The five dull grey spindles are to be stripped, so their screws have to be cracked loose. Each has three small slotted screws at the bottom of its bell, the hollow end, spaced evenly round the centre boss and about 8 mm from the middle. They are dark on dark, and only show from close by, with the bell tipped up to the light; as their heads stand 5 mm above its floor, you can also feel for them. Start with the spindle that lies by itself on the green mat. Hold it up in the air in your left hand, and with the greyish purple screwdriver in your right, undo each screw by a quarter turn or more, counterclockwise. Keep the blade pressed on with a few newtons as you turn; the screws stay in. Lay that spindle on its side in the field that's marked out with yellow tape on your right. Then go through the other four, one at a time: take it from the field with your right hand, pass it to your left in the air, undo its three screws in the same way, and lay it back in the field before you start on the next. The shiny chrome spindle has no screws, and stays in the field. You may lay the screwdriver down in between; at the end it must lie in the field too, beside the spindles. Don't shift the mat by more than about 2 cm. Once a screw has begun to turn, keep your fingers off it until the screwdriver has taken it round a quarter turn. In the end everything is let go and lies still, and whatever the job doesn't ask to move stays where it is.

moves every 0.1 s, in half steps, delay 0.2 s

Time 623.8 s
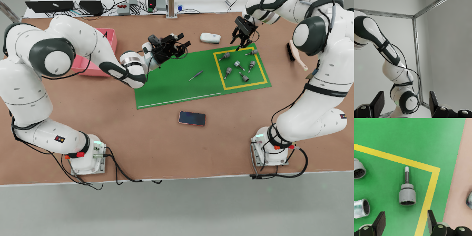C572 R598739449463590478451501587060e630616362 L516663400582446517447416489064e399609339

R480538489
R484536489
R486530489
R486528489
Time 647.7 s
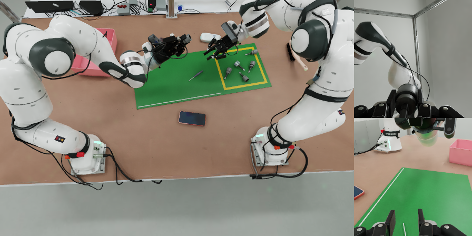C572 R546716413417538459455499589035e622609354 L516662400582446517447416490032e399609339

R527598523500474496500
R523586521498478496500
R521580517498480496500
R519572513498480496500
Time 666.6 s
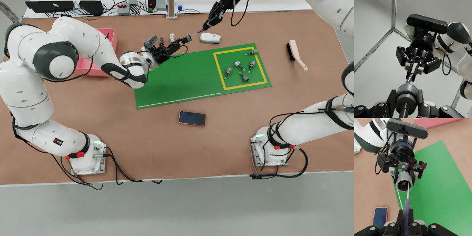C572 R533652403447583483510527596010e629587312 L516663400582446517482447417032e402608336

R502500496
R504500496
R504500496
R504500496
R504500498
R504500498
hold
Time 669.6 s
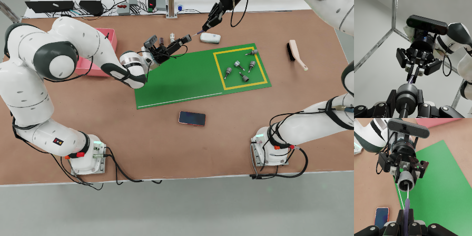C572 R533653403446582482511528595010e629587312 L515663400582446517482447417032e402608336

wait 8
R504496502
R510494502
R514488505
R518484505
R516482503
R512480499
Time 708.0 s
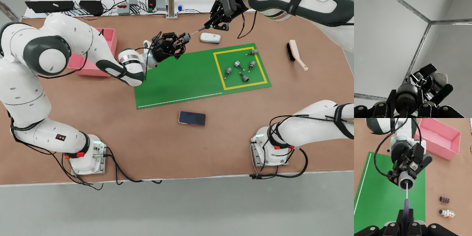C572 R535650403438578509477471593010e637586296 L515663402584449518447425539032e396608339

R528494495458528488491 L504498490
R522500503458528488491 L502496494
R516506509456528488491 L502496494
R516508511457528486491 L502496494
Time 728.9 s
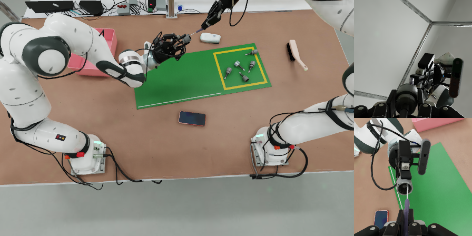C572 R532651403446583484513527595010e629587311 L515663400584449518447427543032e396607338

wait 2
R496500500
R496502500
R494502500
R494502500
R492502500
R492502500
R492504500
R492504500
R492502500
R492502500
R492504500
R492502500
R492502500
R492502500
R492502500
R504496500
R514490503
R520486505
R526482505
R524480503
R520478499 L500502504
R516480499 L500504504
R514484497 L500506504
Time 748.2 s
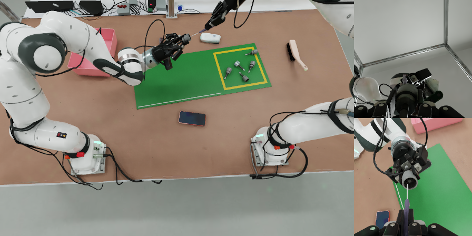C572 R535649401444582486515526595010e631586306 L515663400586450515475485596032e393608340

R484496509
R484498509
R484498509
R484498509
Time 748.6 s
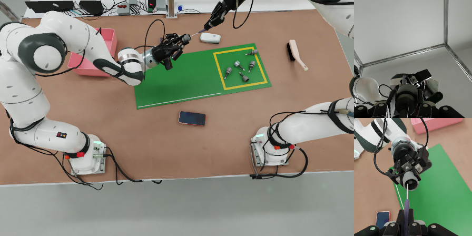C572 R534649400444582486515526595010e631586306 L515663400586450515475485596032e393608340

R484498509
R486498509
R488500509
R490500512
R492500510
R496498506
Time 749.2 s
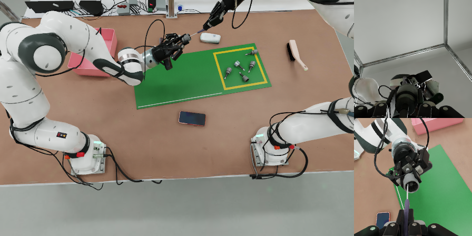C572 R533649401444582486515526595010e631586306 L516663400586450515475485596032e393608340

hold
R502496498
R504496496
R504498494
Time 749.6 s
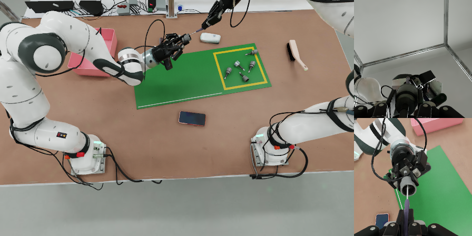C572 R532649402444581486515527595010e630586308 L516663400586450515475485596032e393608340

R504498494
R502500494
R502498494
R502498494
R502498496
R502498496
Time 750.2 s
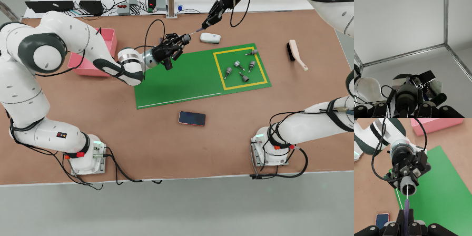C572 R532649402444581486515527595010e630586308 L516663400586450515475485596032e393608340

R502498496
R502498496
hold
hold
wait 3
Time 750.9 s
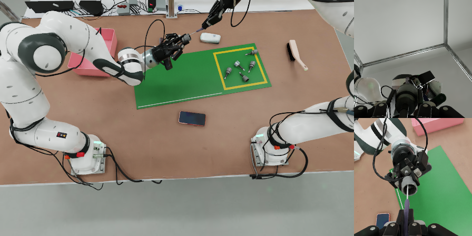C572 R532649402444581486515527595010e630586308 L516663400586450515475485596032e393608340

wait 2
R500504498
R498502500
R496502500
R496500500
R494502500
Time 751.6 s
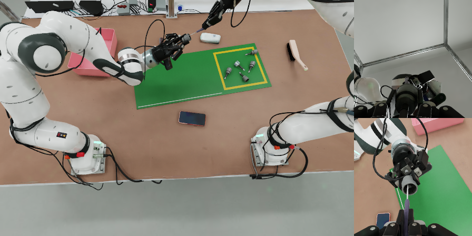C572 R532649401444581485515527595010e630586308 L516663400586450515475485596032e393608340

R494502500
R492502500
R492502500
R490502502
R490502502
R492502502
R492502504
R494502504
R494502504
R494502504
R494502504
R496502502
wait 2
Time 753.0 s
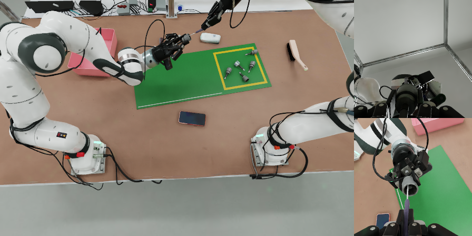C572 R531650401444581486515527595010e630586308 L515663400586450515475485596032e393608340

hold
R496500502
R496502502
R494502502
R494504502
R492504502
R492504502
R492504502
R492504502 L502498498
R492504502 L502498498
R494502502
R494502502
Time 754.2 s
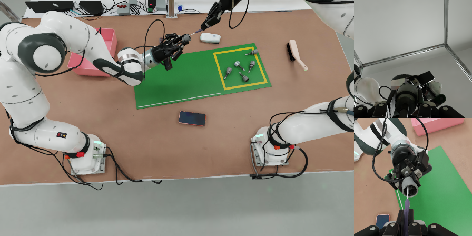C572 R531650401443581486515527595010e630586308 L515663400586450515475485596032e393608340

R496502502
R496502502
R496502502
R496502502
R496502502
R496502502506496500491 L502496498490506498490
R496502502512492501491 L502496498478514495490
R496504502518488503491 L504496496468520493490
R498504498524484503491 L504496494464524493490
R500504494526484503491 L506496488464526493490
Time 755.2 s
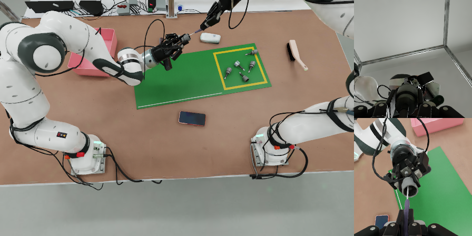C572 R530650402443581487514525596010e630586308 L515663400586450515478491597032e392608340

R504504490526484503491 L511496484464526493490
R507504486526484503491 L513494483464528493490
R509504486526482503491 L515494481462528492490
R509504486528482503491 L515494483462528492490
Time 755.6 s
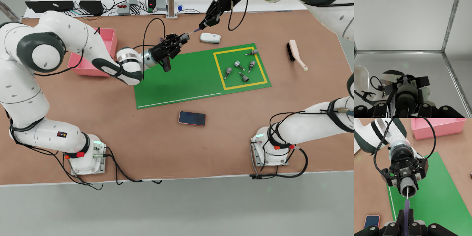C572 R529650403442581491508516598010e630586307 L514663401585450516488510599032e392608341

R509504486528482503491 L515496483462528492490
R509506486526484503491 L513496483462528492490
R509506486526484503491 L513496483464530493490
R509506486526484503491 L513496483464530493490
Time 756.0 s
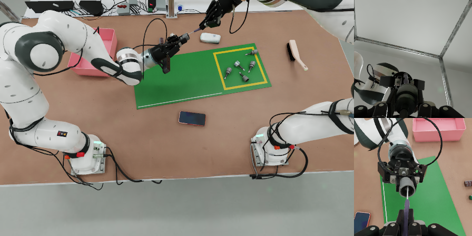C572 R529650403441581496501505600010e631586304 L514663401585450516500529596032e391608341

R508506488526484503491 L513494485464530493490
R508504488526484503491 L515494485462528492490
R510504488526484503491 L515494485462528492490
R510504488526482503491 L515494485462528492490
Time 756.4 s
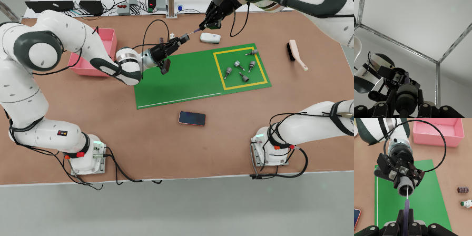C572 R529651403441580501494494600010e632586301 L513662400585450514512547588032e390608341

R509504486526482505491 L513494485464530493490
R509504486526482505491 L513494485464530493490
R509504486526484505491 L513494485462530492490
R508504488526484503491 L515494487462528492490
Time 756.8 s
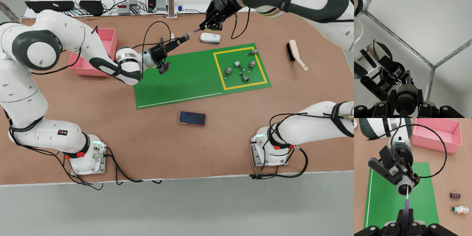C572 R530651403439579506488483598010e634586298 L513662400585450514524562575032e389608342

R511504486526484503491 L515494485462528492490
R509504486526482503491 L515494485462528492490
R509504486524482503491 L515494485462530492490
R509502486518486503491 L515494485474522493490
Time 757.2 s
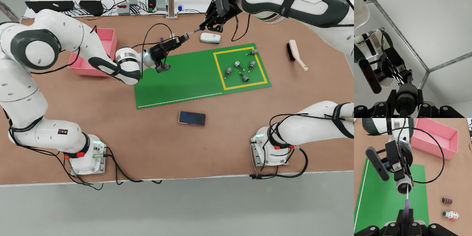C572 R530652403437577511482472594010e635586296 L513662400585449514534574558032e388608342

R509502486512490501491 L515494485486516495490
R509500486508492500491 L515496485494510498490
R507500486506494500491 L515496487496508498490
R506500488506494500491 L515496487498508498490
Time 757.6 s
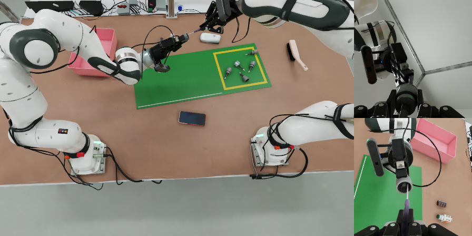C572 R530652403436575513479466592010e635586295 L513661400585449513540579546032e387609343

R506500488506494500491 L515496487498506498490
R506500488506494500491 L515496487498506498490
R506500488506494500491 L514496489498506498490
R508500488504494500491 L514496489498506498490
R510498488504494500491 L514496489498506498490
R518494489504494500491 L514496489498506498490
R524488491504494500491 L514496489498506498490
R532484491504494500491 L514496489498506498490
R538480494504494500491 L514496489498506498490
R540480498506496500491 L510498492
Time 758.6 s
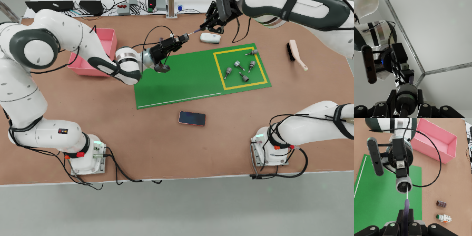C572 R530652403436575513478466591010e636586294 L513661399585449513541579545032e387609343

R540480500506496500491 L508502496
R538482502506498500491 L502506498
R538482504506498500491 L500508500
R552474508506496500491 L498508500
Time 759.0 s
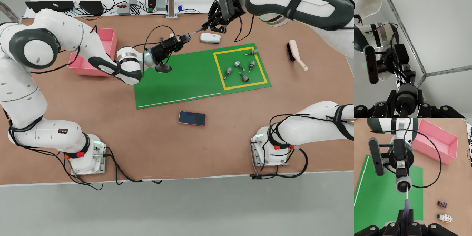C572 R532650402435575512477466591010e637586293 L515660398585448511542579544032e387609343

R568464511504494502491 L496508502
R580458511502492502491 L494504506
R588452512502492504490 L492504508
R574486511496488506490 L492504510
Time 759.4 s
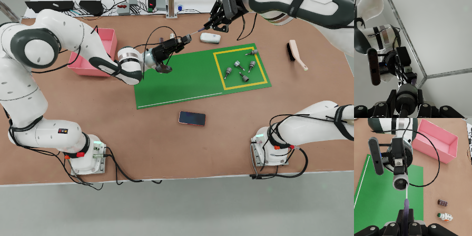C572 R535650403435575511477467592010e638586293 L516660397585448510543579543032e387610344

R554526504492482508490 L492504510
R536552502488478507490 L492504508
R522578503488478507490 L494502506522486503490
R512590504486478507490 L496502502542472506490
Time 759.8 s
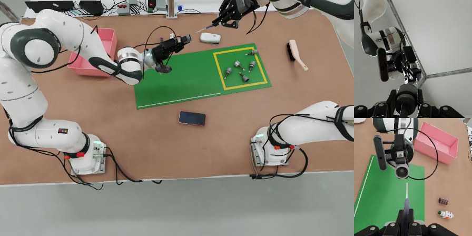C572 R544649405432573506475469592010e639586294 L515661397585448511543579543032e387610344

R506594504486480507491 L498500500560462509490
R506570502490482506491 L502498496550470506490
R506564502492482508491 L504496492554468506490
R504560502492482510491 L504492492560464507490
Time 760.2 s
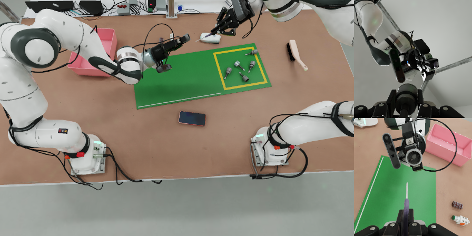C572 R544664406430571495469476592010e636586302 L514662399585449511534571562032e387610344

R502566504490480510491 L504490492568460507490
R504550506492482508491 L502486494554468504490
R502556510492482510491 L502484496556466504490
R498560512490482512491 L502482498562462507490
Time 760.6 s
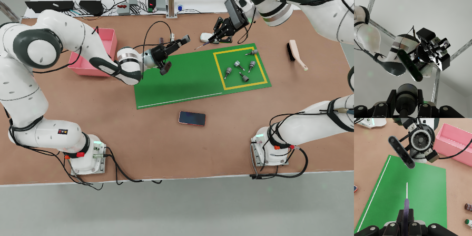C572 R544676406429569486464481592010e632587311 L515663398585449511519550584032e388610344

R499568512490480512491 L504482498568458507490
R501554512492484510491 L504480500554466504490
R503556514492482510491 L504476500556464504490
R501558514490482512491 L504476500562460507490
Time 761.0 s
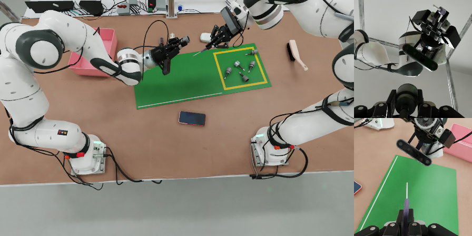C572 R542688406428565477459486590010e627589320 L514664398586449510502523597032e389610344

R501564514487480513491 L504476500570456507490
R505550516492484512491 L504474500554464504490
R505556518492484512491 L504474500556464504490
R503560518489484514491 L504476500560462507490
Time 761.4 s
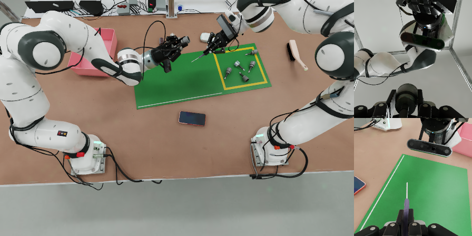C572 R541700406428562469454491588010e622594331 L514664398585449510484493599032e391610343

R501566516487482515491 L504476500568456507490
R503550516491484514491 L502476500554464504490
R503556518491484514491 L502474500556464504490
R501558518489484514491 L502474500562462507490
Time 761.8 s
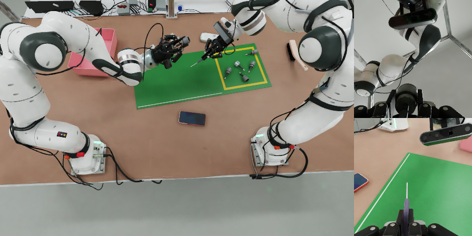C572 R540712407428557460449496586010e618601342 L515664398586449510468465588032e392610342

R499564518487482515491 L502474500568456507490
R501548518491484514491 L502474500556464504490
R503556518491484514491 L504474500560462505490
R505560516491484514491 L502474500568458507490
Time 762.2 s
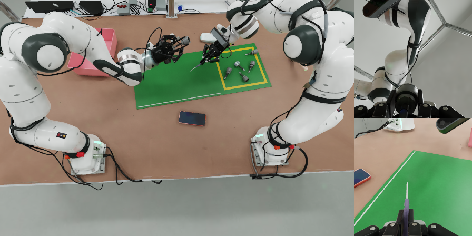C572 R539723407429552453445500583010e615610352 L515664398586449510456440567032e393609341

R505558514491484514491 L502474500572454507490
R507566514496488512491 L502474500584448508490
R511564514498490510491 L502472500588444508490e511486478
R513546513502492508491 L502474500574452507490
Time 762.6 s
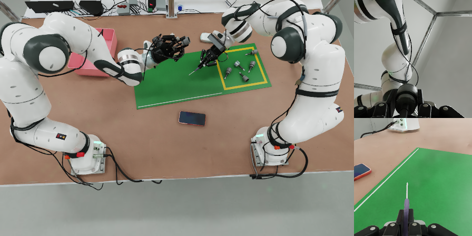C572 R538735408429547447441503581010e612621361 L515664398586450510449421534032e395609340

R514534511502494508491 L504476504546466502490
R512522510504494508491 L504480508522476497490
R511516512504496508491 L506482510510482494490
R511512512504496506491 L506486508504486492490
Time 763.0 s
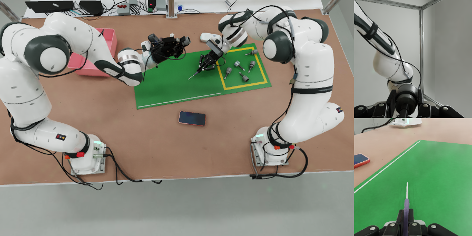C572 R538747408430545445439504579010e610629366 L515664398586449511449414496032e395609340

R511510512504496506491 L506488506502488492490
R511504512504496506491 L504492506502488492490
R511502512506496506491 L504492504502490494490
R511502512506498506491 L504492502502492494490
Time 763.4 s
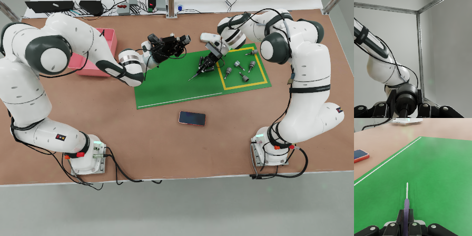C572 R538751408430545444439504579010e610633368 L515664400584448514449415492032e396609340

R511502512506498506491 L504490502502494494490
R511504512504498506491 L504488502502494494490
R511498512504498508491e520508511 L504492500502494496490
R511498512504496506491e520508511 L504496500
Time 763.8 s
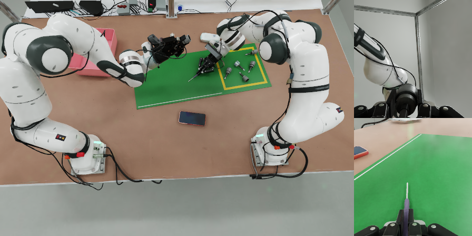C572 R538753408430545444439504579010e610634368 L515663400583446516447416491032e397609340

R513498513504496506491
R516498511506496504491
R518498509506494504491 L496500502
R518498509506494502491
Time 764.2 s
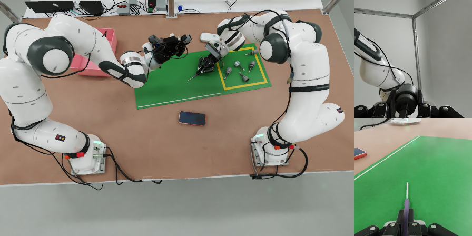C572 R538753409429543445440503580010e611635369 L516663400582445517447416489032e397609340

R518498507504494502491
R516498505
R510498500
R506498496
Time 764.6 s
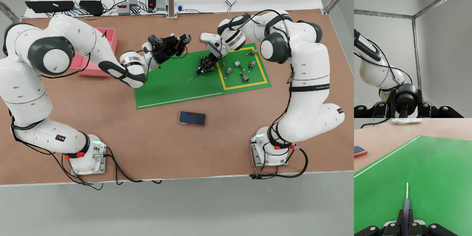C572 R539753410429544445439501579010e612635370 L516663400582445517447416489032e397609340

R502498494
R502498494
R502498494
R500498496
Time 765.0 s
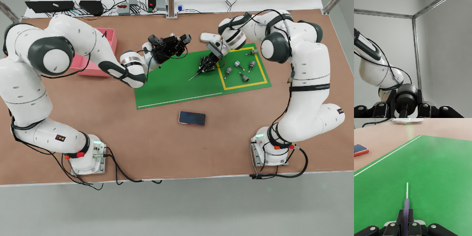C572 R540753410430544444438500578010e612636370 L516663400582445517447416489032e397609340

R500498496
hold
hold
R500498500500502500525
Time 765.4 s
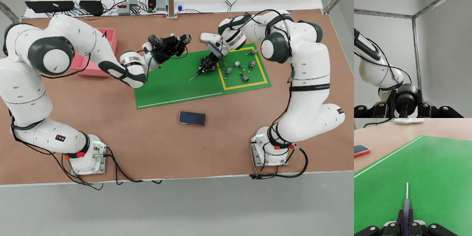C572 R540753410430544444437500578010e612636370 L516663400582445517447416489032e397609340

R500498500500502500525
R500498500500502500525
R500498500500502500513
hold
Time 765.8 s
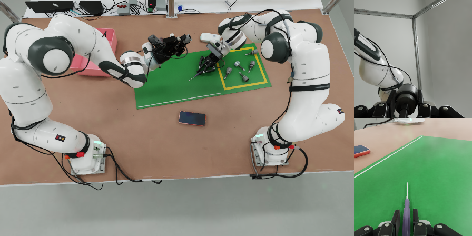C572 R540753410430543443437501578028e612636370 L516663400582445517447416489032e397609340

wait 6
R508452508
R519406517
R519360515500508502526
R516332509498516502526
